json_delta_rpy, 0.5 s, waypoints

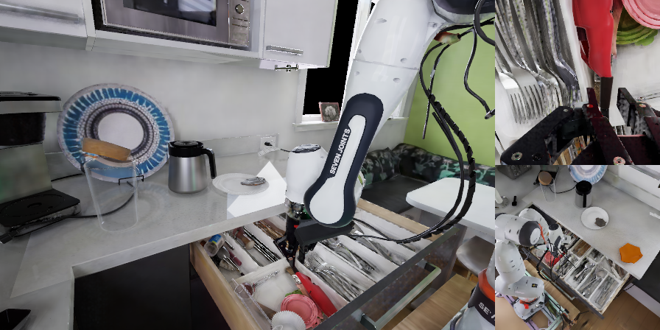R 392 124 -91, 4 -9 -100, 17 98 -8, 28. Camera -33 553 378, 82 -48 -30, -49 -87 4

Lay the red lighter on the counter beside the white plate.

{"arm": {"position": {"x": 1.8, "y": 5.0, "z": -36.2}, "rotation": {"roll": -0.1, "pitch": 0.3, "yaw": 0.7}}}
